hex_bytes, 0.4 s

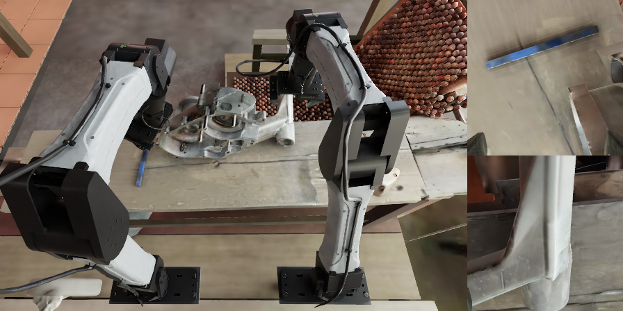R 152 565 454, -1 100 10, 100 1 -4, 88. L -211 526 328, -33 94 7, 32 4 95, 67. Camera 696, -1 89 46, 100 1 0

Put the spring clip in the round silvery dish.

75685D68F8199957C71AB6C969E7B06D69619E3A15
